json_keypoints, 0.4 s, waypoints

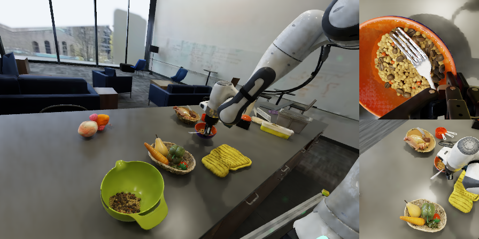R 571 34 72, 22 -17 -96, -77 57 -28, 7. Camera 25 572 476, 77 -47 -42, -43 -88 21
{"arm": {"points": [544.5, 54.1, 186.8, 581.7, 26.3, 75.4, 561.2, 41.3, 67.9]}}

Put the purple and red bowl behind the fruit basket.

{"arm": {"points": [563.2, 150.5, 182.3, 606.3, 140.6, 70.3, 587.6, 144.6, 64.5]}}
